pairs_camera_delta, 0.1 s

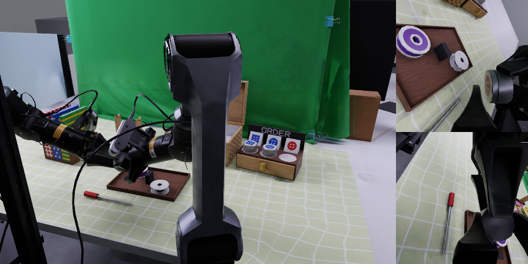R -187 67 789, -73 22 65, 26 -79 55, 42. L -211 66 796, 90 41 16, 35 -45 -82, 50. Camera 490, 0 -92 -39

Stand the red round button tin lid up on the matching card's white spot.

R: position x=+0 y=+0 z=+0 rotation rx=+0.1 ry=-0.1 rz=+0.0 grip=-42 | L: position x=+2 y=-1 z=+2 rotation rx=+0.4 ry=-0.7 rz=+0.1 grip=-1
